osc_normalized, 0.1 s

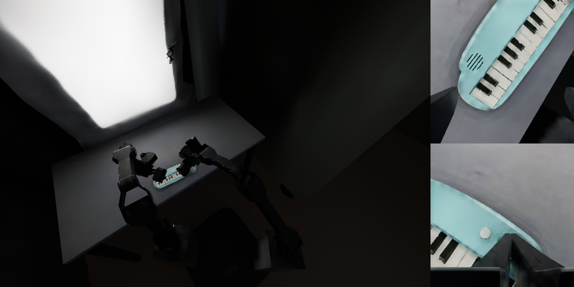R 384 250 43, 19 65 -73, 90 -42 -13, 0. L 268 359 105, 21 -28 -94, -33 -92 21, 86. Camera -112 38 863, 62 4 -78, 5 -100 -1

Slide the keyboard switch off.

[-0.005, 0.010, 0.003, 0.000, 0.000, 0.000, 1.00, -0.002, -0.001, 0.004, -0.052, 0.077, 0.248, -1.00]
